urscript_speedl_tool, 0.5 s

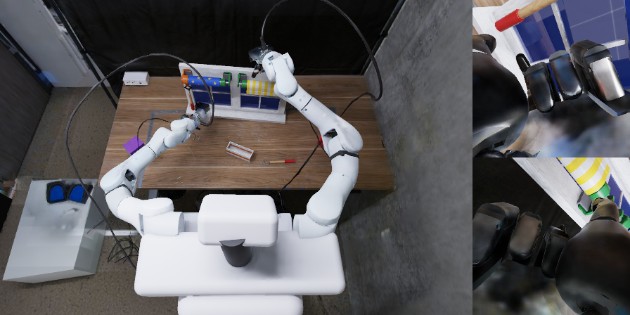R 63 897 888, -5 98 20, 0 20 -98, 52, tips -28 -130 246, -26 -195 247, -5 -142 145, 20 -138 143, 37 -147 131. L -225 1182 872, -49 52 70, 79 -6 60, 31, tips -43 146 231, -43 187 229, -20 155 132, 0 156 130, 15 166 116. Camera 1308, -1 89 46, 100 2 0

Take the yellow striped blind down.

speedl(in_tool([0.096, 0.032, 0.132, 0.24, 0.13, 0.21]), a=5) # right
rq_move(109) # right
set_thumb([0.000, 0.000, 0.000]) # right
set_index([0.000, 0.000, 0.000]) # right
set_middle([0.000, 0.000, 0.000]) # right
set_ring([0.000, 0.000, 0.000]) # right
set_little([0.000, 0.000, 0.000]) # right
speedl(in_tool([-0.009, -0.033, -0.003, 0.00, 0.00, 0.00]), a=5) # left
rq_move(164) # left
set_thumb([0.000, 0.000, 0.000]) # left
set_index([0.000, 0.000, 0.000]) # left
set_middle([0.000, 0.000, 0.000]) # left
set_ring([0.000, 0.000, 0.000]) # left
set_little([0.000, 0.000, 0.000]) # left
